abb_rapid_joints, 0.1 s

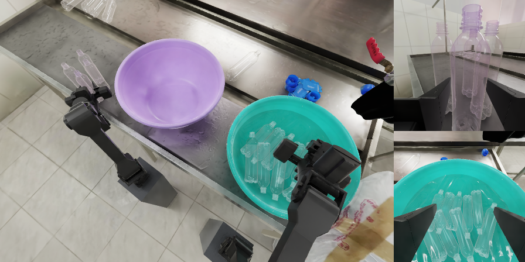R joints -1 71 74 -43 -1 -1, 358 -232 290, 77 0 -64, 0 -100 0, 86. L joints 76 119 39 80 18 -1, 173 683 118, 54 84 0, 84 -54 1, 48. Camera 21 -53 840, 34 23 -91, 59 -81 1
T_ROB_R: MoveAbsJ [-0.6,70.5,74.5,-43.3,-0.8,-0.7], vmax, fine, tool0;
T_ROB_R: g_MoveTo 85.8;
T_ROB_L: MoveAbsJ [75.8,119.2,39.2,80.0,18.1,-0.8], vmax, fine, tool0;
T_ROB_L: g_MoveTo 48.4;

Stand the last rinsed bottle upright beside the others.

T_ROB_L: MoveAbsJ [75.7,119.3,39.3,80.1,18.0,-0.8], vmax, fine, tool0;
T_ROB_L: g_MoveTo 44.8;
